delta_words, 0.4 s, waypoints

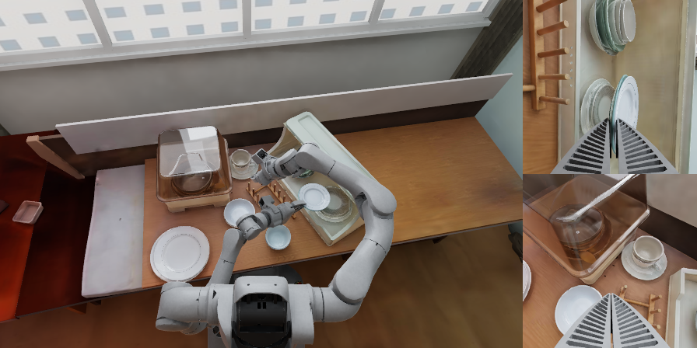R -4 1162 739, -41 85 35, 65 0 76, 0. L 219 1256 661, 72 46 53, 37 -89 27, 8. Camera 1414, 2 84 55, 100 -3 0

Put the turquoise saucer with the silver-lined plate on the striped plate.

R right 0 tipaway 0 L right 90 down 33 away 33 cw 2 tipright 1 close 8
